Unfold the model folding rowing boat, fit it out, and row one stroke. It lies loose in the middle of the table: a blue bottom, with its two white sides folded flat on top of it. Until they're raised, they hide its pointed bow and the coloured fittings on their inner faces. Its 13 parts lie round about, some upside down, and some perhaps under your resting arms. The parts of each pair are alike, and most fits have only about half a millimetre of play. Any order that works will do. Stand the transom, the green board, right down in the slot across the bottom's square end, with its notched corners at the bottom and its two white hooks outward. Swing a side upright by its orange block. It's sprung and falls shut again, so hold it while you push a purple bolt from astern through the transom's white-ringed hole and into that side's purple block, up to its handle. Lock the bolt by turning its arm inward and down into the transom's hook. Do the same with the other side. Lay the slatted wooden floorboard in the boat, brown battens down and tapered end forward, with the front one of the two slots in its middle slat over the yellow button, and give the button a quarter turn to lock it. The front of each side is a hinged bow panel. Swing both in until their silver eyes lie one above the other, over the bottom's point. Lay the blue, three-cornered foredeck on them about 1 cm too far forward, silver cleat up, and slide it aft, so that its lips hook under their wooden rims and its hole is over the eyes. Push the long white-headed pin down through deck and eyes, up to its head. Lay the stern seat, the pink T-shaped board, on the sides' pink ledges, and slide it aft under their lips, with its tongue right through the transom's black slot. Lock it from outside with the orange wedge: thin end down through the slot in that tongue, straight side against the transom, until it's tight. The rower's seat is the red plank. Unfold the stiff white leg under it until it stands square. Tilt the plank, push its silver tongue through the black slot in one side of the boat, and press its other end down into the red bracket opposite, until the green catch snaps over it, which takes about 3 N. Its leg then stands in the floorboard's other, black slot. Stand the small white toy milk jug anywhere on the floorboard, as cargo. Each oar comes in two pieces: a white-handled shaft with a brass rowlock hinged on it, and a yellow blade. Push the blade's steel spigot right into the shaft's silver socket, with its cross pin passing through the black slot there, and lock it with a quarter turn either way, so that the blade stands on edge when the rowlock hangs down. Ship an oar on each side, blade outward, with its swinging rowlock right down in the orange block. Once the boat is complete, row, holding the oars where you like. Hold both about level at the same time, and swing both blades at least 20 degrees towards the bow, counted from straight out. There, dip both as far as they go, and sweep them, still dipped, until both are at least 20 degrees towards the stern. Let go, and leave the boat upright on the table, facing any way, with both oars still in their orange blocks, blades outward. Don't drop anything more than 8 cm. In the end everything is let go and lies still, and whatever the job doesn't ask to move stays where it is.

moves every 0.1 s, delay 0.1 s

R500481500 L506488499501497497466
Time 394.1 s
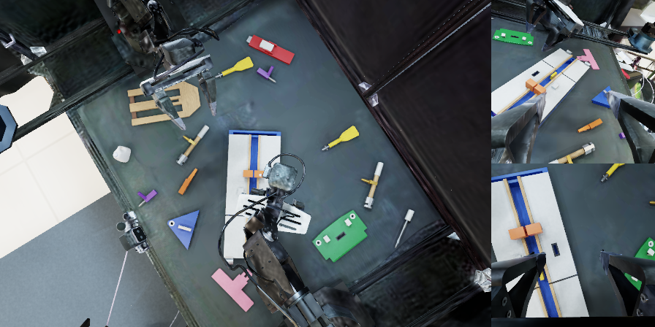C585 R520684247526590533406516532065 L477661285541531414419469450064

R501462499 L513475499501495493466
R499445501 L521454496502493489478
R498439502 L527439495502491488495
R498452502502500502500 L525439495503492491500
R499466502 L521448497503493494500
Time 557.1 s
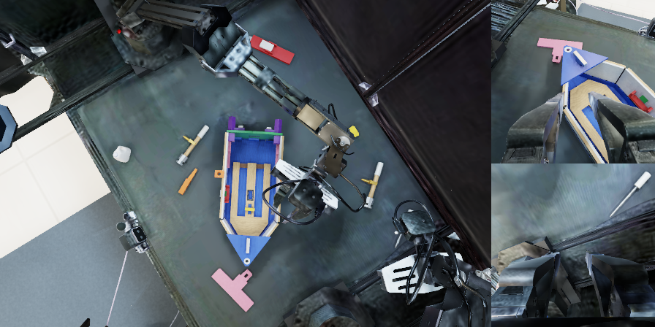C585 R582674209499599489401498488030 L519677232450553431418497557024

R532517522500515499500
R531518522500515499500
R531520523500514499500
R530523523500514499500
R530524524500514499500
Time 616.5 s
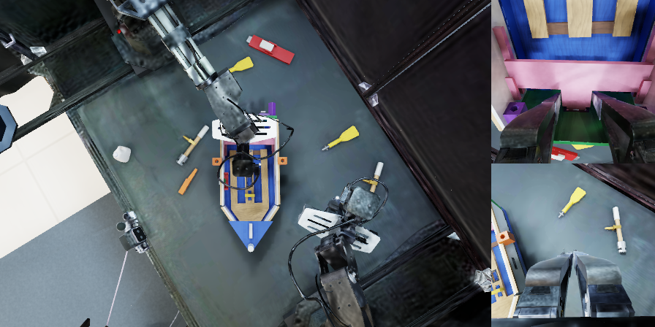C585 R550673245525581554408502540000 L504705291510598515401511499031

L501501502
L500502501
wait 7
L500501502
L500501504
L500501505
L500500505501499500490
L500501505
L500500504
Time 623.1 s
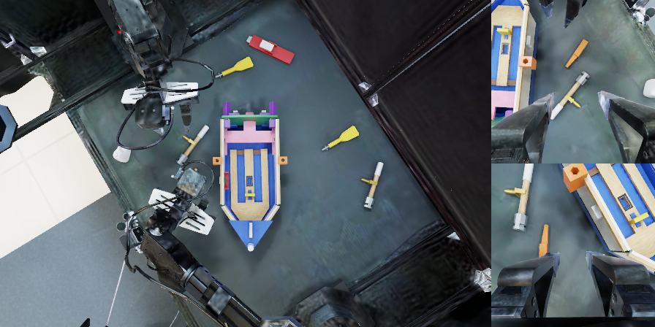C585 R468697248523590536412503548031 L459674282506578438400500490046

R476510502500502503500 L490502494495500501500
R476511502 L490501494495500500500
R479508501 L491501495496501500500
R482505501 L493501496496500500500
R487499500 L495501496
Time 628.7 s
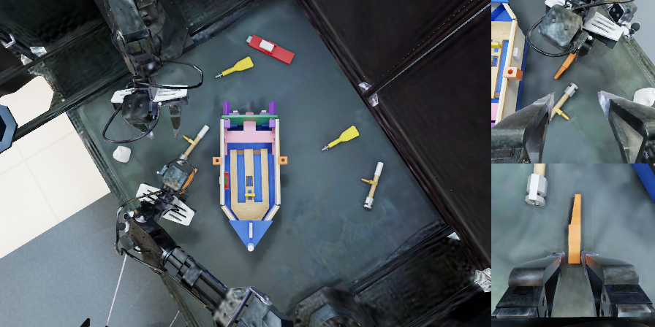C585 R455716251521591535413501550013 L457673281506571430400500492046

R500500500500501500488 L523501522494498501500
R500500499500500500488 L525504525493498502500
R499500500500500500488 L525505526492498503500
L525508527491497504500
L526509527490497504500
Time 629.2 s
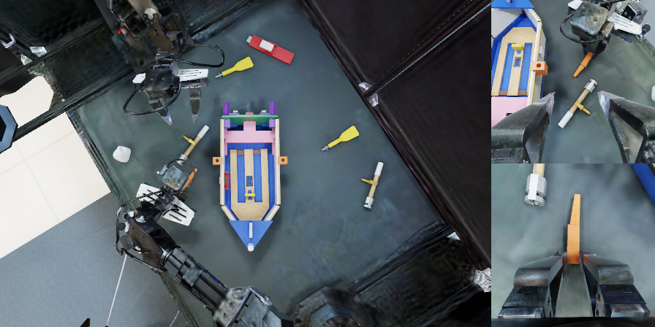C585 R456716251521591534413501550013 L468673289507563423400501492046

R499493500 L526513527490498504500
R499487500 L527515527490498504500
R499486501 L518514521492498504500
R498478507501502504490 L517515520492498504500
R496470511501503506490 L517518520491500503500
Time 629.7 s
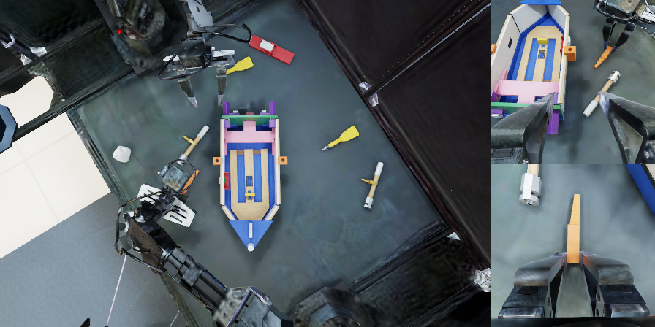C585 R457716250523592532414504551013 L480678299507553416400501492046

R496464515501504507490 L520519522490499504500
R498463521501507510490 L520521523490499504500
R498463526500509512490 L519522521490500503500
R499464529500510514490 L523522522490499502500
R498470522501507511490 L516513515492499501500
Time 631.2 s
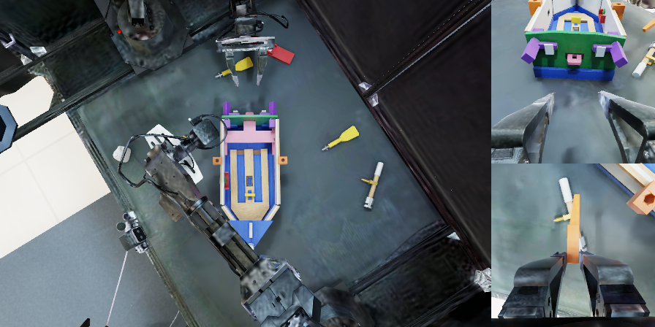C585 R460691277490598519444478580013 L503701319506530405400495492046

R508476528498508514490 L496496500
R509474530497508516490 L496496500
R507477524498506513490 L497496500
R513478527497507514490 L497497500
R513476528496507517490 L497498500
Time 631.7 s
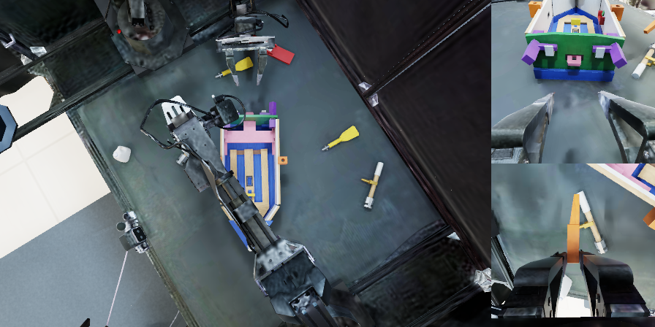C585 R463685286475596515457475587013 L503701319506529405400495492046

R510479522498505514490 L497499500
R516480524497506515490 L498499500
R518480524495506518490
R523479526494506521490
R532480527493507521490
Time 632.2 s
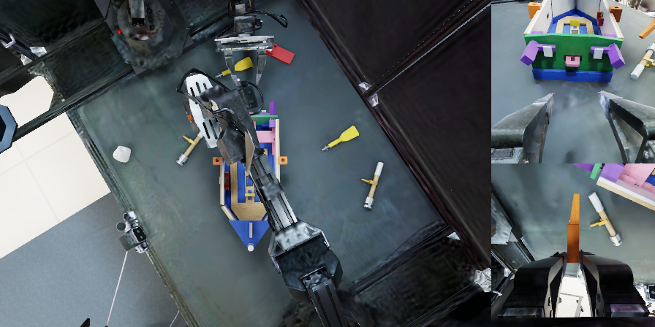C585 R472680297452587509475476594013 L502700319506529404400495492046

R534484524491507521490
R534487519490506521490
R533490514489505520490
R533492510489505520490
R533494507489505519490
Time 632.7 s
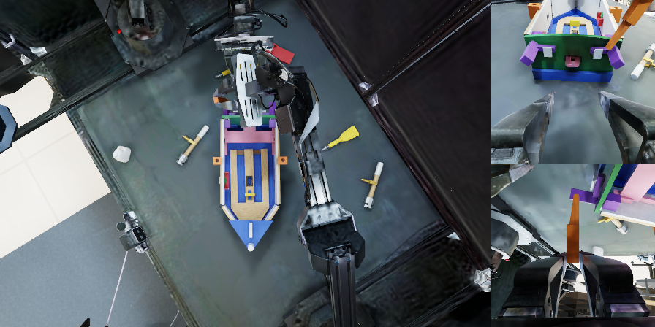C585 R486679303431573501489488599013 L502700319506529404400495492046

R530498504489505517490
R522499502491504513490
R516502498493503510490
R509503496495501508490
R508501496496501506490
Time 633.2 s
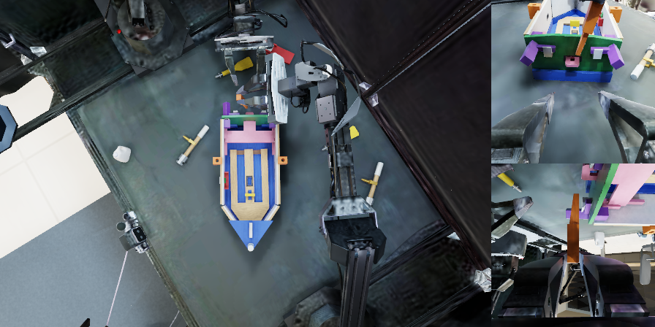C585 R496683303420560496496502600013 L502700319506529404400495492046

R507496497498502505490
R506494498499502505490
R504490498501501504490
R502486498503501503490
R501488498504500501490
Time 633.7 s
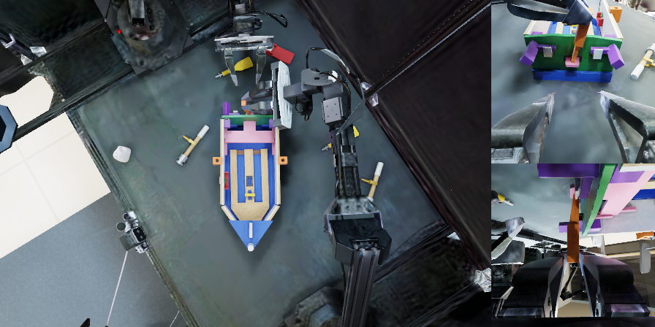C585 R498687302417556494498507600013 L502700319506529404400495492046

R501491497503500501490
R501491498
R501491499
R500490499
R500490499
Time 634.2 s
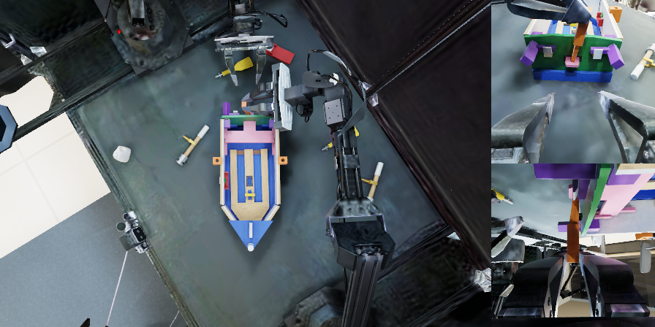C585 R498686301417555495498505600013 L502700319506529404400495492046

R500490500
R500491500
R500491500
R499492500
R500492501
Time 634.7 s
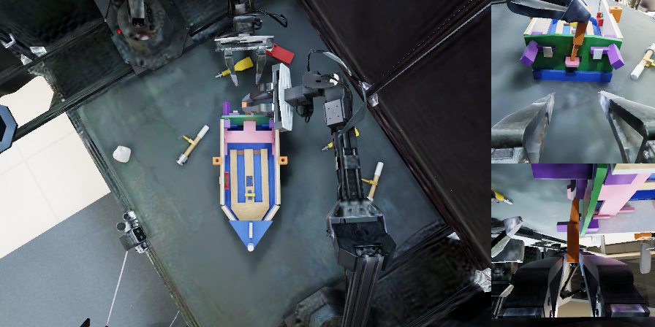C585 R498686301417555495498505600013 L502700319506529404400495492046

R500494501
R500496501
R500497501
R500498501
hold
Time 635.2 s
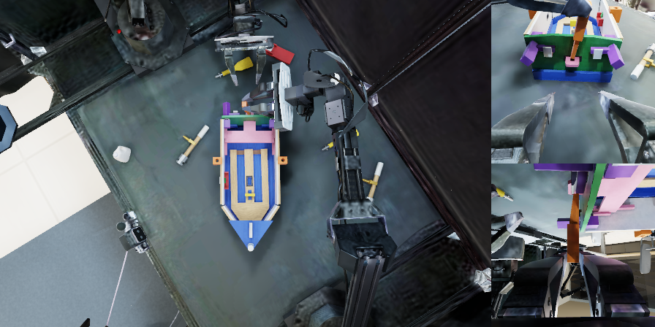C585 R498685301417555496498504600013 L502700319506529404400495492046

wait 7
R501500499
R502502498
R502503497499501500490
R501505496
R501505497
R501505497
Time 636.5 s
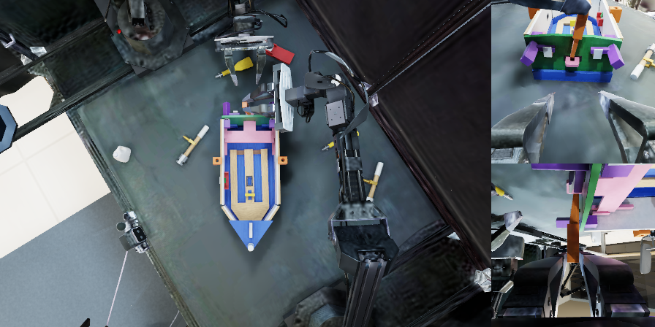C585 R498685300417555496498504600013 L502700319506529404400495492046

R501504498
R501504498
R501503499
R500503498
R500503499
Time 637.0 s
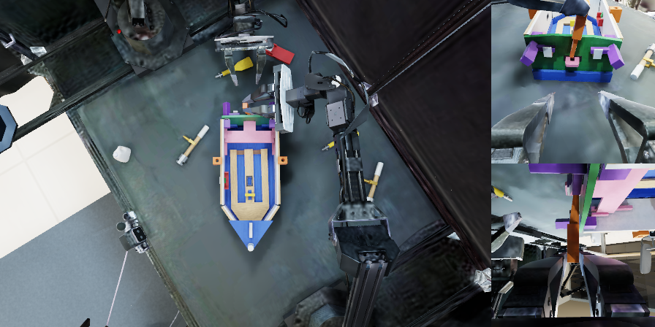C585 R499685300417555496498504600013 L502700319506529404400495492046

R500503499
R500503499
R500503499
R500502499
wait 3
R500501500
R500502500499500499490
R500502500
R500503500
R500504500
R499506500
R499506500
R498505500
R498507499499500501490
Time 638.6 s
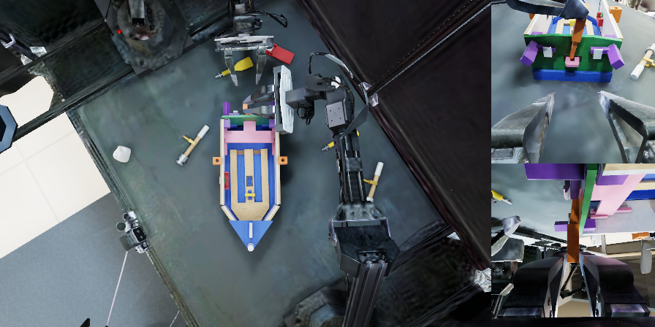C585 R499686300417555496499505600013 L502700319506529404400495492046

R499507499499500502490
R501507499499500505490
R505507500499500508490
R507508500499500510490
R509511500498500510490
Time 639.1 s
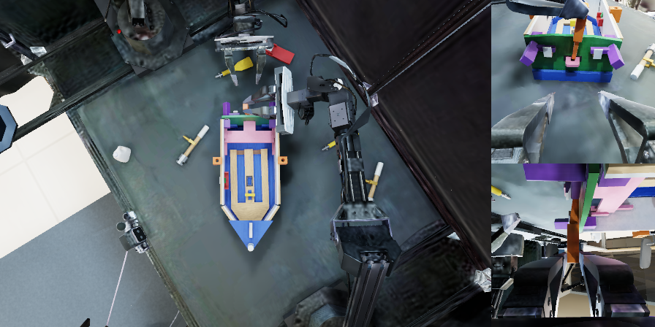C585 R500685300412547497498502600013 L502700319506529404400495492046

R506514499497500508490
R504513498497500506490
R501512498497500504490
R500512498497500502490
R500513499497500501490
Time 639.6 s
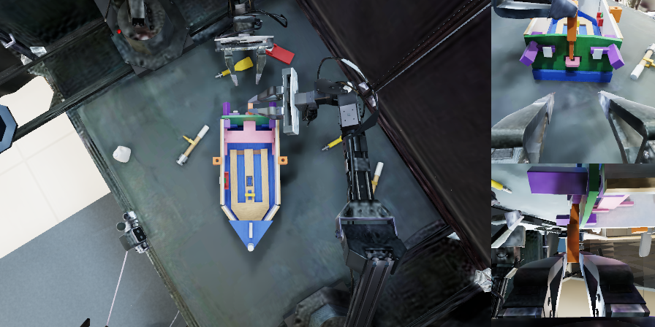C585 R501685300409541497498503600013 L502700319506529404400495492046

R499513499
R500513499
R500513499
R500509499
R500509499
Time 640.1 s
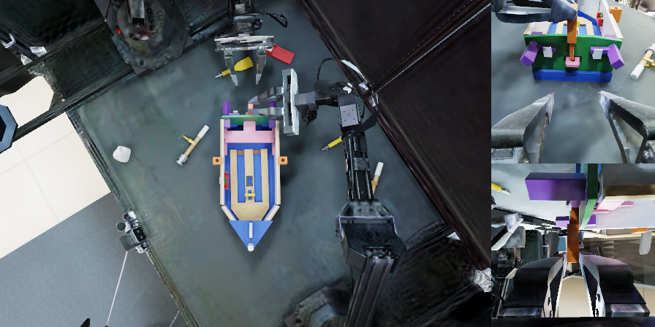C585 R502686300408539497499504600013 L502700319506529404400495492046

R499508499
R498508499
R498507499
R499507499
R499508499
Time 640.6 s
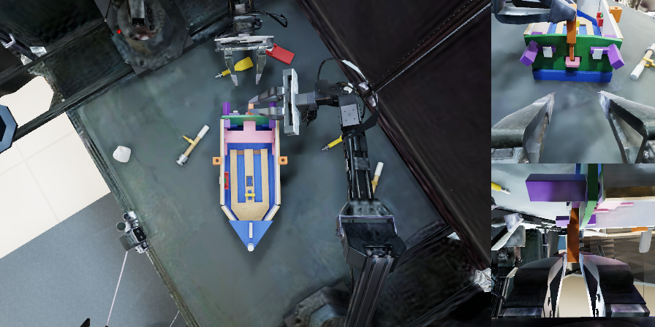C585 R502686300408538497499504600013 L502700319506529404400495492046

R499507499
R499507499
R499508499
R499507499
R499507499
R499507499
R499507499499500497490
R498505499499500497490
R497505499499500496490
R497504500500500495490
R496503499500499494490
R496502499500499495490
R496502499500499496490
R496503499500500497490
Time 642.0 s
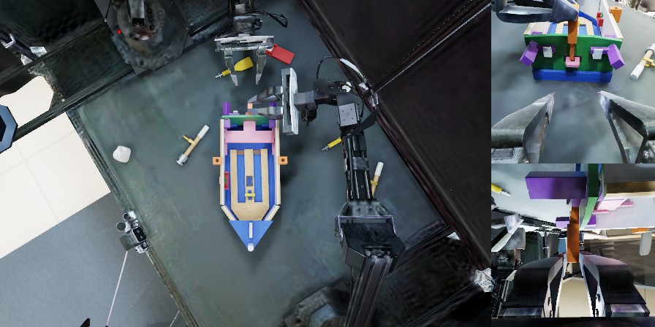C585 R501686300409541497499505600013 L502700319506529404400495492046

R495503499
R496503499
R496505499
R496505499
R496505498
R496507498
R497508498
R497508498501499499490
R498509499
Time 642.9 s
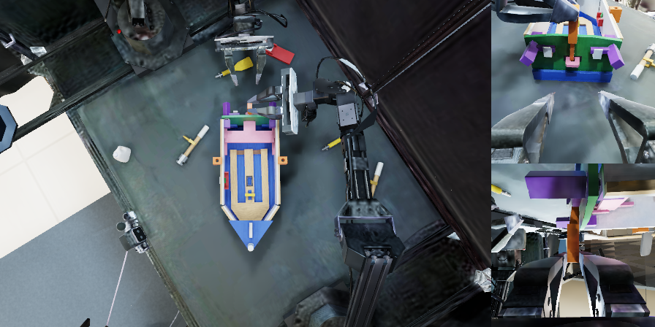C585 R501686300409541497499505600013 L502700319506529404400495492046

R498509499
R499510499
R499509499
R498509498
R499509499
R499509499
R499509499
R499509499
R499509499
R499509499
R499509499
R499509499
R499509499
R499509499
R499510499
R499509499
R498508499
R497508499499500497490
R495507499499500495490
R494506499499500493490
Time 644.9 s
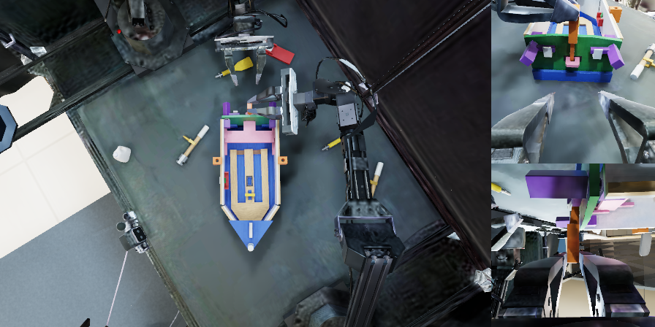C585 R501686300409541497499504600013 L502700319506529404400495492046

R493505499500499492490
R493504499500499492490
R493503498500499493490
R493504498500499495490
R493503498500499496490
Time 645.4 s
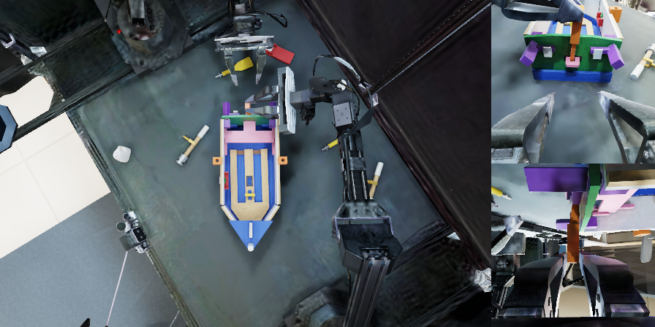C585 R500686300412547497499505600013 L502700319506529404400495492046

R493504497500499497490
R492504497
R492504497
R493505497
R493505496
R494505497
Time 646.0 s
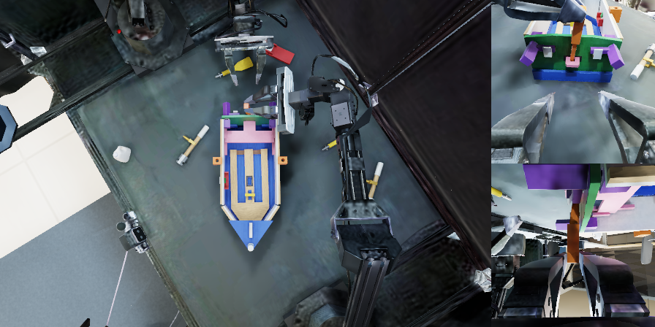C585 R499687300412548497499505600013 L502700319506529404400495492046

R494506496
R495507497500499499490
R498508497500499501490
R499509497
R501509498499500502490
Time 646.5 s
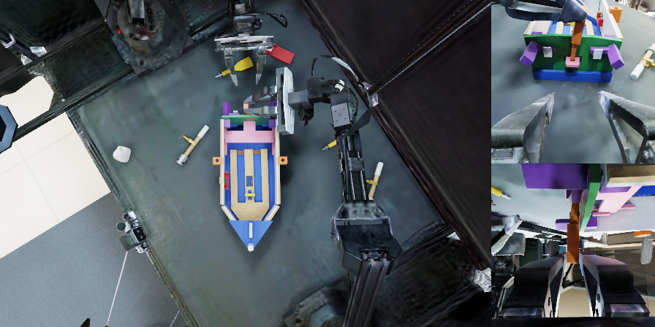C585 R499687300412547497499504600013 L502700319506529404400495492046

R502509498
R502510498499500501490
R500510498
R500511498
R500510498
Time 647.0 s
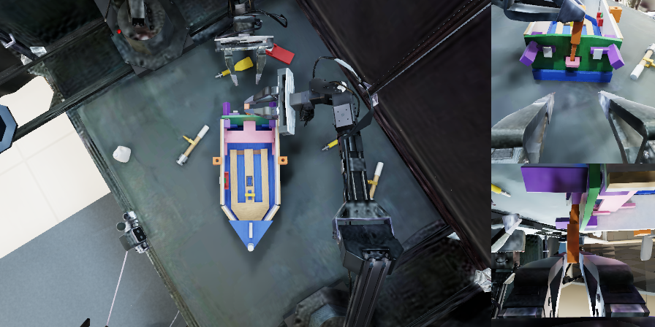C585 R499686300410544498499504600013 L502700319506529404400495492046

R500511498
R500510498
R500511498
R500511498
R499510498
R500511498
R500510498
R500510498
R500510498
R500510498
R499510498
R498509498
R496507498499499497490
R494506498499499497490
R493506497499499497490
R493505498499499497490
R491504497499499497490
R490505497499499497490
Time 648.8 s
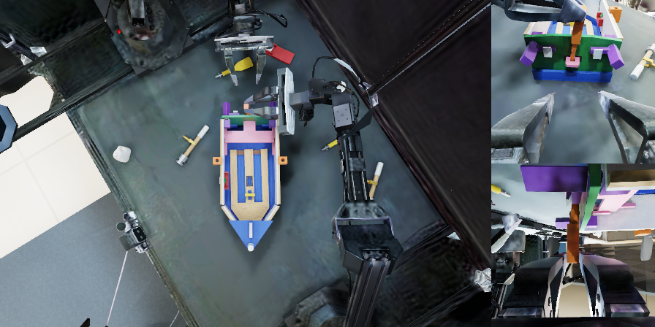C585 R499686300411545497499504600013 L502700319506529404400495492046

R491504497
R490504496
R489504496
R489503496
R490504496
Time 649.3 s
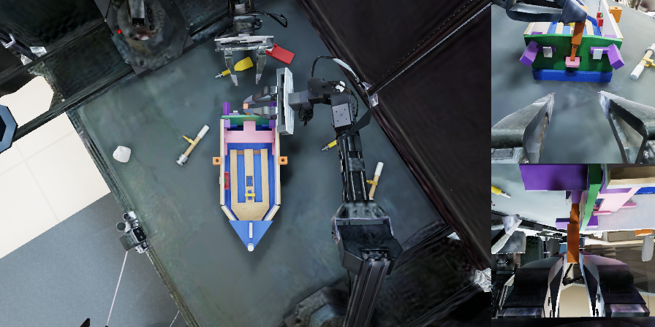C585 R499687300411546498500505600013 L502700319506529404400495492046

R490504496
R491504496
R491503496
R491504496
R492503496
R492504496
R492504496
R492504496
R492504496
R492503496
R492504496
R492503496
R492504496
R491503496
R491502495
R491502495
R491501496
R491500496
R491500496
R491500496
R491500496
R491500496
R491500496
R491501496
R491500496
R492500496
R491500495
R491501496
R491501496
R491500496
R491500496
R491500496
R491500496
R491501496
R491500496
R491499496
R492499496
R492498496
R491497496
R492498496
R491497496
R492497496
R492497496
R492498496
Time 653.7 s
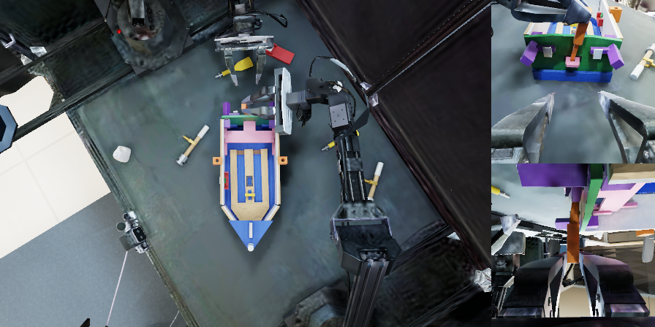C585 R497687300412548497499505600013 L502700319506529404400495492046

R495495498
R496495499
R497495499
R497496499
R497496499
R497496499
R497496499
R497497499
R498496499
R499497500
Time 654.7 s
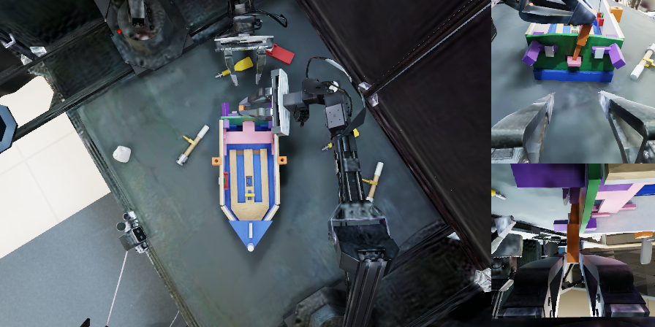C585 R496687299412548496498505600013 L502700319506529404400495492046

R501496501
R501497501
R503498501
R502498501
R502498501
R502498501
R502498501
R502498501
R502498501
R502498501500500501490
R503499501500500503490
R504501501500500505490
R506503501500499505490
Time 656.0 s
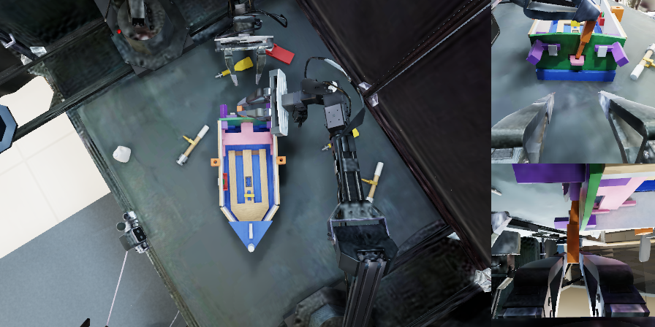C585 R495685299411544495497505600013 L502700319506529404400495492046

R509508501499499505490
R511512502499500505490
R512517502498500506490
R512521502498501507490
R515526503497501507490
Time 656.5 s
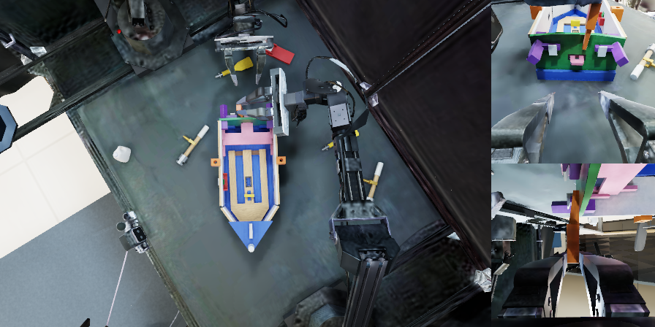C585 R495682298407535494495503600013 L502700319506529404400495492046

R515526504497502506490
R514528504497502505490
R513527504497502504490
R511530502497501502490
R511531502497501500490
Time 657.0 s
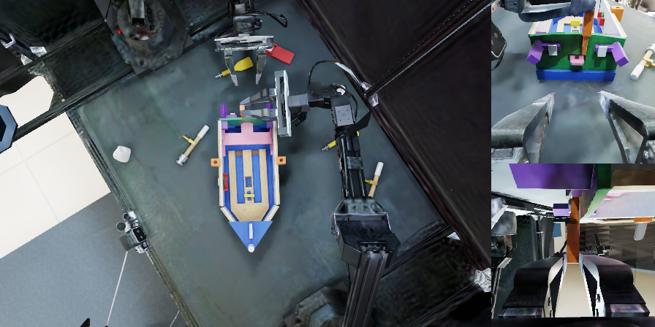C585 R496685298404527494494503600013 L502700319506529404400495492046

R511529502497502499490
R510528502498502499490
R511530502498502499490
R510532501497502498490
R510533501497502498490
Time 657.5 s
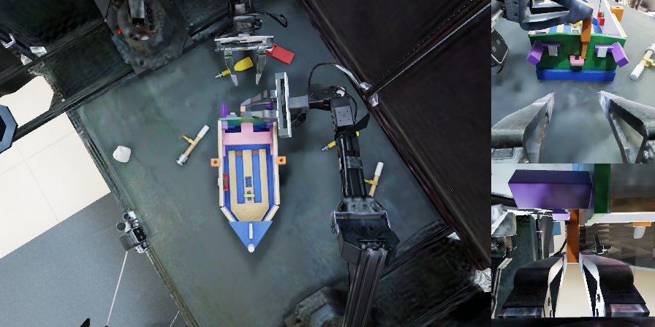C585 R497686298403525494495502600013 L502700319506529404400495492046

R510535501497501497490
R509535500497501497490
R509535500497501497490
R509534500497501497490
R510534500496501496490
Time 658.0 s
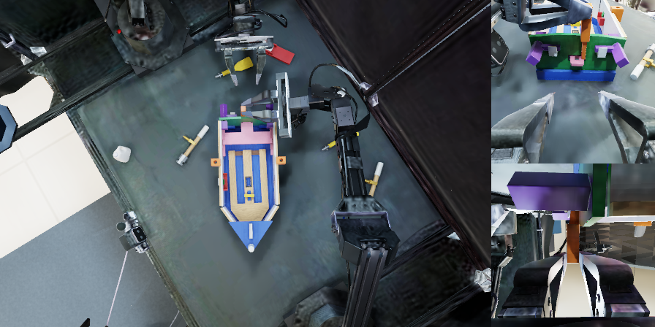C585 R497686299403524494495502600013 L502700319506529404400495492046

R509534500496501496490
R509534500496501496490
R508532500497501496490
R508531500497501496490
R508533500497501496490
R508533500497501496490
R508532500497501495490
R508532500497501495490
R508532500497501495490
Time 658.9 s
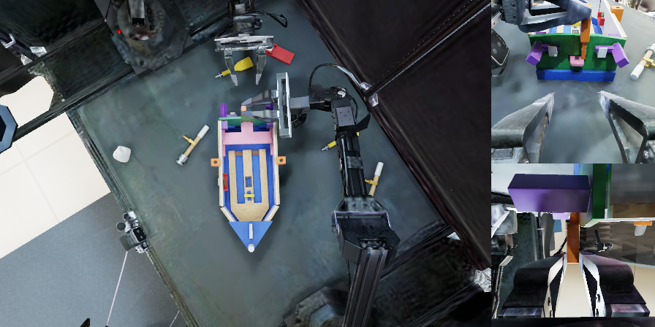C585 R497686299403523495495502600013 L502700319506529404400495492046

R508533499497501495490
R508532500497501495490
R508532500497501496490
R500500500500500500490
hold
R500503500
R501504500
R502503501
R501502501
R501499501
R502498501500501498490
R502499502500501496490
R502498501500501495490
R502498501500501495490
R502499501500500495490
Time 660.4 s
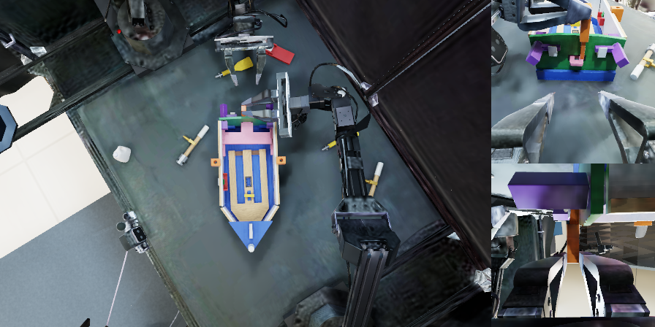C585 R497686299404527495496503600013 L502700319506529404400495492046

R503499501501500495490
R502499501501500495490
R503499501501500496490
R504500501
R506501502
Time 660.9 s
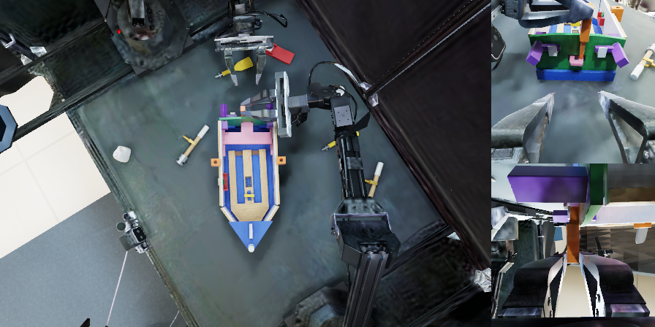C585 R497686299405530495496503600013 L502700319506529404400495492046

R505501501
R505501501
R505501501
R505501501
R505501502
R505501502
R505500502
R505501502
R504501502
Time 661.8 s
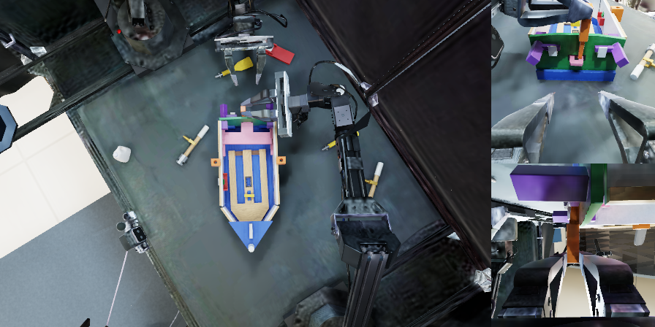C585 R497686298405532494495503600013 L502700319506529404400495492046

R504500502
R503501502
R503501501
R502501501
hold
hold
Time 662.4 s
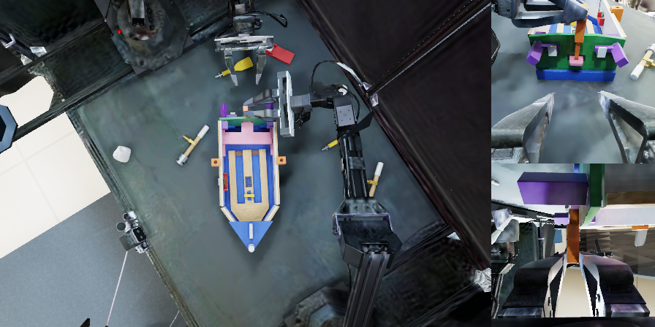C585 R498686299405532495496503600013 L502700319506529404400495492046

hold
hold
hold
R498500499
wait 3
R498501499
R498502499
R499503499
R498503499
R499505499
R499505499
R499506499
R499506499
R500506499
R499506499
R499506499
R499506499
R499503499
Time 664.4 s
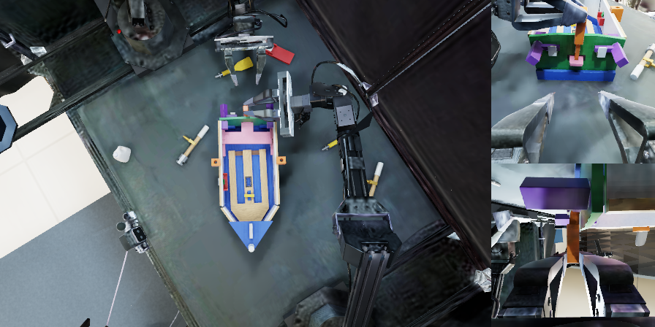C585 R498687299405532495496503600013 L502700319506529404400495492046

R499502499
R499502499
R499501499
hold
hold
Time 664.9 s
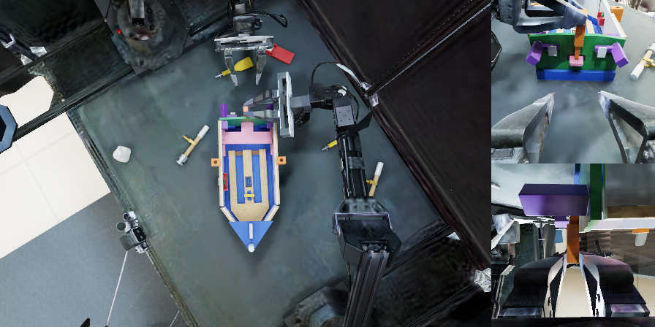C585 R498688299405532495496503600013 L502700319506529404400495492046

hold
R499501500
R499502500
R500504499
R500506499
R499506499
R500507499
R500509499
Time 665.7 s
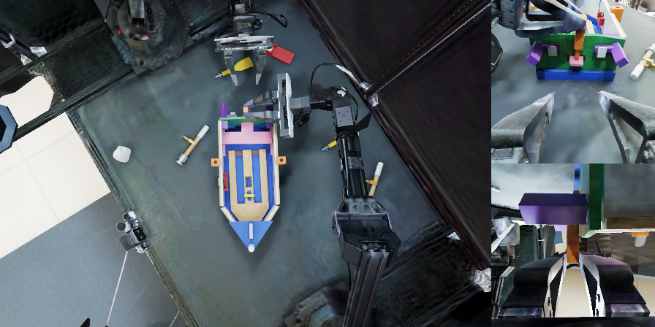C585 R498690299405532495496503600013 L502700319506529404400495492046

R500509499
R500506499
R500506499
R501508499
R500509499
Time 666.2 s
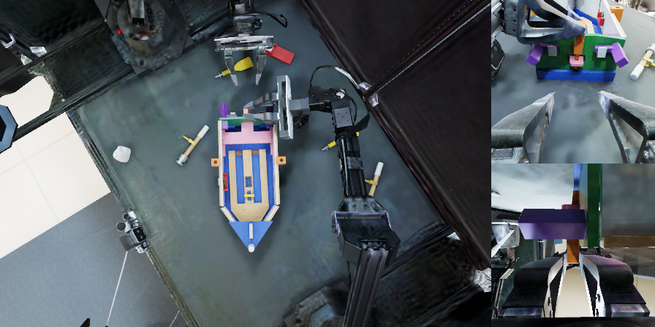C585 R498692298405531495496502600013 L502700319506529404400495492046

R500509499
R500510499
R500510499
R500510499
R500509498
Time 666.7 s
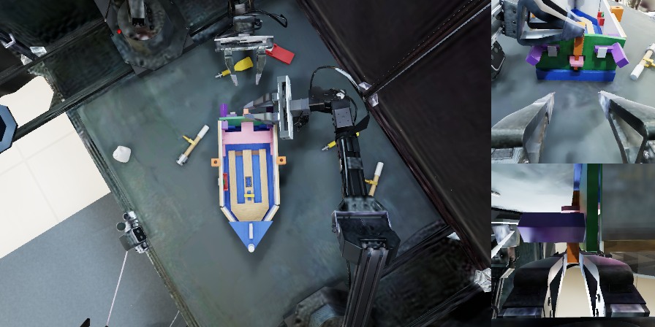C585 R499692298405531495496502600013 L502700319506529404400495492046

R500509499
R500509499
R500509499
R499509498
R500509499
R500509499
R500508499
R499508498
R500508499
R500507499
R500508499
R500508499
R500507499
R500507499
R500508499
R500510498
R501512499
R501513498
R501514498
R500513498
R500513498
